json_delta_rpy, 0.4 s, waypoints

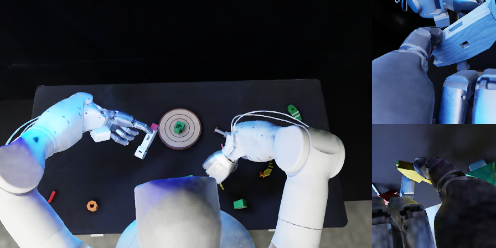R 311 -115 53, 0 2 -100, 43 -90 -2, 10, tips -42 -85 197, -41 -103 197, -26 -75 100, -5 -78 94, 13 -85 83. L 421 110 239, -43 -90 -8, 11 3 -99, 35, tips -44 75 197, -45 119 198, -25 77 99, -4 79 94, 15 84 84. Camera 67 -8 1231, 36 0 -93, -1 -100 -1

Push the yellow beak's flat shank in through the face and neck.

{"right": {"position": {"x": -10.4, "y": 25.9, "z": 10.7}, "rotation": {"roll": 4.2, "pitch": 3.8, "yaw": -24.1}, "grip": 0.00, "thumb": {"thumb_x": 0.0, "thumb_y": 0.1, "thumb_z": 0.0}}, "left": {"position": {"x": 0.0, "y": 0.0, "z": -0.1}, "grip": 0.00, "thumb": {"thumb_x": 0.0, "thumb_y": -0.4, "thumb_z": 0.1}, "index": {"index_x": 0.0, "index_y": -0.1, "index_z": 0.0}}}
